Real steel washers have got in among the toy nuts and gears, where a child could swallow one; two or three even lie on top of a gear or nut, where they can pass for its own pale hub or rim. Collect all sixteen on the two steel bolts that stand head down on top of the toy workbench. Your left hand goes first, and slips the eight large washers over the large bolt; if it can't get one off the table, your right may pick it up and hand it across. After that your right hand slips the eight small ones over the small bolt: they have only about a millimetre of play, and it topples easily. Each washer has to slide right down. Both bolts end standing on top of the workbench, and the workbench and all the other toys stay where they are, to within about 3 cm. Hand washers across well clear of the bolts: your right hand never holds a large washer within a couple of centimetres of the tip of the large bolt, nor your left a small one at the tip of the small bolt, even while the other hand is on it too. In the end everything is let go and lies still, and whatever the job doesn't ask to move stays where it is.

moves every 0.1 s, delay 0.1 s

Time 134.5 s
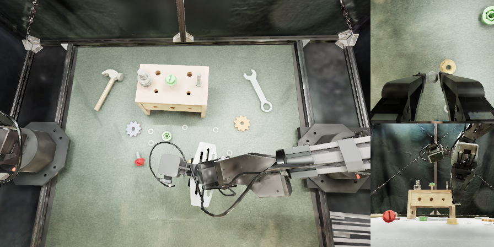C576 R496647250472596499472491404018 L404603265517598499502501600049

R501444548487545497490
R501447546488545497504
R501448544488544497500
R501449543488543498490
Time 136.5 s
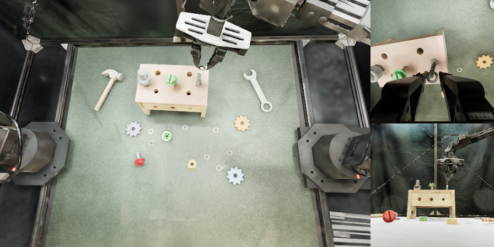C576 R502614314484598492404486525018 L404603265517598499502501600049

R501498502500500501504
R501498502
R500498501
R500498500500500500490
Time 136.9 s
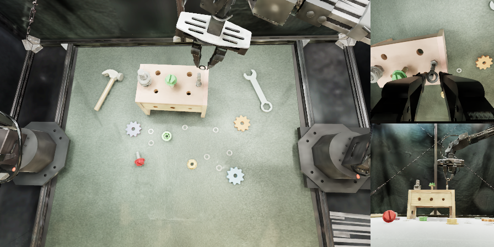C576 R502614314484598492404486525018 L404603265517598499502501600049

R501497500
R500498500501500500504
R499498500
R499498500
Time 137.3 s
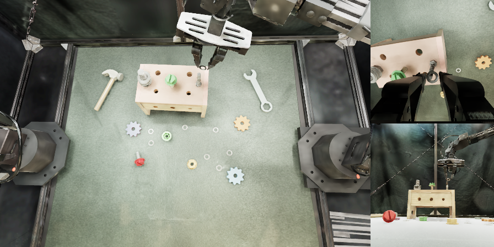C576 R502614314484598492404487524018 L404603265517598499502501600049

R500498500500500501490
R500498500
R500498500500500501504
hold
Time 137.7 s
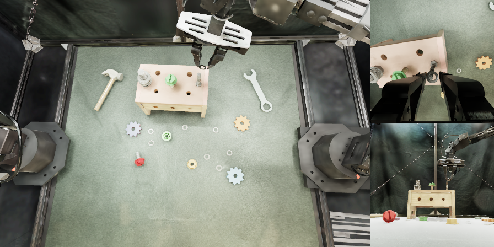C576 R502614314484598493404486524018 L404603265517598499502501600049

R500499499500500500490
hold
R500500499500500500504
R499503498
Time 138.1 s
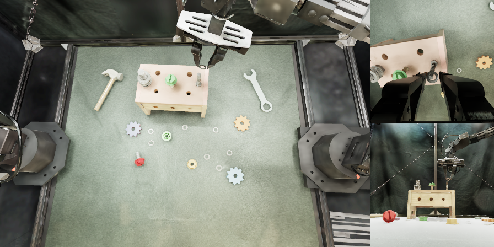C576 R502614314483598493404486524018 L404603265517598499502501600049

R498505497500499499500
R497506495499498498490
R497507494
R496507495499498498504
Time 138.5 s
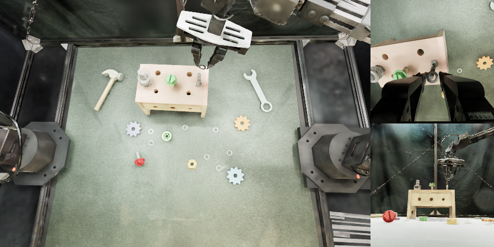C576 R502614314483598493404486524018 L404603265517598499502501600049

R496507496
R497507497
R497506498500499499490
R497506497
